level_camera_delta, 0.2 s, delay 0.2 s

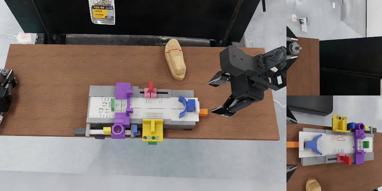R 181 719 331, -58 82 1, 2 -1 100, 71. L -409 823 450, 6 34 94, 100 0 -6, 24. Camera 936, 0 91 42, 100 0 0

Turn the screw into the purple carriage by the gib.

R500500500500500500499 L500485499500500500476
